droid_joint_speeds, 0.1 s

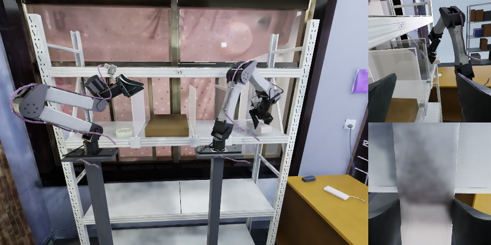R joints -60 107 74 -37 -25 -61, 235 -636 66, 51 -6 -86, 6 -99 10, 62. L joints -36 35 13 58 42 -19, 112 77 334, 9 -89 44, -98 -15 -12, 86. Camera -778 -92 405, 96 -5 -29, -6 -100 0

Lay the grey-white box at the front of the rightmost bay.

[0.25, 0.51, 0.37, 0.17, 0.05, 0.26, 0.76, 0.00, 0.00, 0.00, 0.00, 0.00, 0.00, 0.00]
